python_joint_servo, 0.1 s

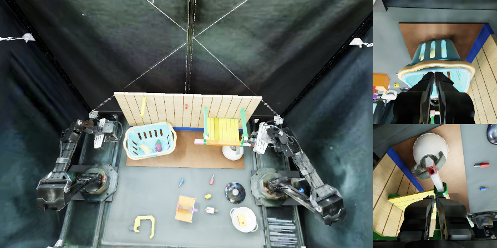R joints -68 -37 37 21 72 129, 191 -306 229, 15 42 -90, -94 34 0, 0. L joints 93 -31 44 -35 78 100, 194 366 177, 3 -57 -82, 100 2 2, 0. Camera -216 12 1228, 44 -1 -90, 2 -100 2
right.servo_j([-1.193, -0.644, 0.652, 0.364, 1.251, 2.251])
right.gripper.move(0.000)
left.servo_j([1.630, -0.538, 0.776, -0.617, 1.359, 1.746])
left.gripper.move(0.000)

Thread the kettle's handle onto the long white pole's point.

left.servo_j([1.773, -0.478, 0.888, -0.723, 1.360, 1.952])
